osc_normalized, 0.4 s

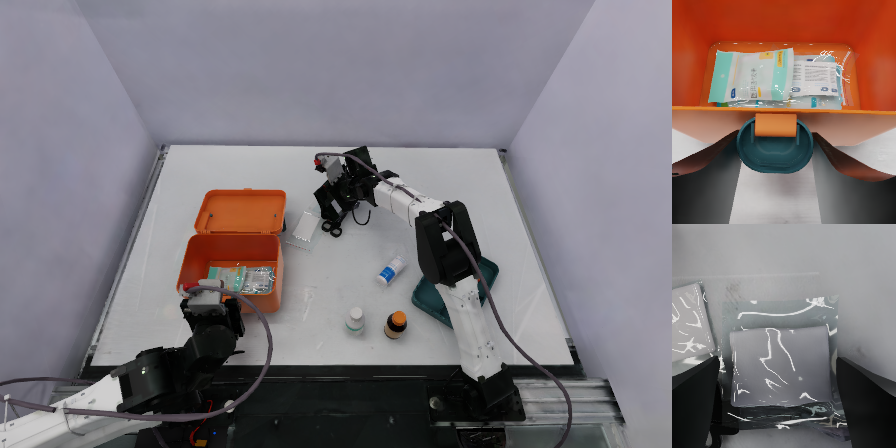R 523 -4 21, 40 60 -69, 82 -58 -3, 82. L 186 232 106, 94 0 -33, 1 -100 2, 49. Camera -96 9 839, 56 -2 -83, -2 -100 2

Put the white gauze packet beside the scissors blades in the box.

[-0.076, 0.031, 0.210, 0.042, -0.009, 0.033, 0.05, 0.000, 0.003, 0.000, 0.000, 0.000, 0.000, 0.88]
